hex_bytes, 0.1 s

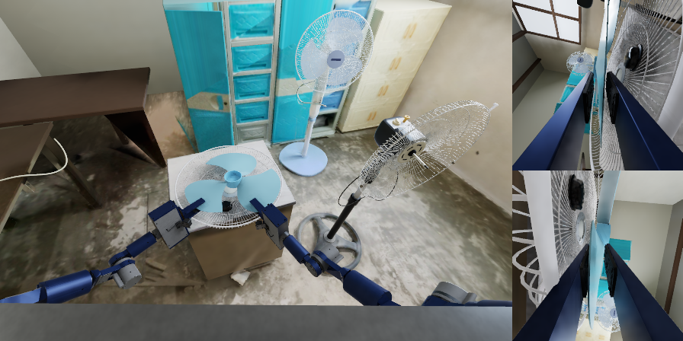R -1 700 483, -56 12 82, -15 -99 4, 15. L -201 695 479, 70 5 71, 11 98 -17, 15. Base. Camera 780, 0 73 68, 100 -1 0

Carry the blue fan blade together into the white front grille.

80C80681587980E7F9BA283A7F781F7998087F2BCC800800800
